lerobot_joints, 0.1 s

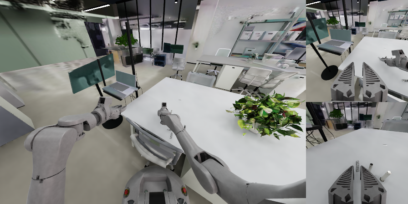R joints -37 3 -20 -85 21 -39 -33, 707 -90 31, 81 -6 -59, -8 -100 0, 26. L joints 65 14 -17 -154 -15 77 -18, 530 234 246, 85 -23 -47, -25 -97 0, 33. Base. Camera 53 25 666, 78 -2 -62, -2 -100 0
{"right_j1.pos": -37.2, "right_j2.pos": 2.7, "right_j3.pos": -20.4, "right_j4.pos": -84.6, "right_j5.pos": 20.8, "right_j6.pos": -39.1, "right_j7.pos": -33.1, "right_grip.pos": 22, "left_j1.pos": 65.5, "left_j2.pos": 14.2, "left_j3.pos": -17.4, "left_j4.pos": -154.0, "left_j5.pos": -15.3, "left_j6.pos": 76.8, "left_j7.pos": -18.2, "left_grip.pos": 28, "forward.pos": 0.0, "left.pos": 0.0, "turn_left.pos": 0.0}

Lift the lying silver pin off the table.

{"right_j1.pos": -41.0, "right_j2.pos": 2.6, "right_j3.pos": -20.1, "right_j4.pos": -94.3, "right_j5.pos": 21.4, "right_j6.pos": -45.0, "right_j7.pos": -36.1, "right_grip.pos": 23, "left_j1.pos": 65.5, "left_j2.pos": 14.2, "left_j3.pos": -17.4, "left_j4.pos": -154.0, "left_j5.pos": -15.3, "left_j6.pos": 76.8, "left_j7.pos": -18.2, "left_grip.pos": 28, "forward.pos": 0.0, "left.pos": 0.0, "turn_left.pos": 0.0}
